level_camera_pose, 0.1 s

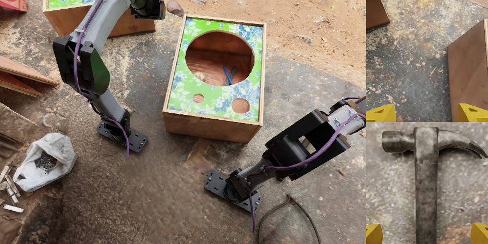R 486 783 299, 21 95 23, 74 -1 -67, 59. L -103 603 665, 21 84 50, 97 -12 -19, 40. Camera 866, 0 92 39, 100 0 0
R621696325521595523574499433059 L474651416521584550597488481040

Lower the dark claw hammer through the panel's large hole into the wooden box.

R623708327520595522573500432060
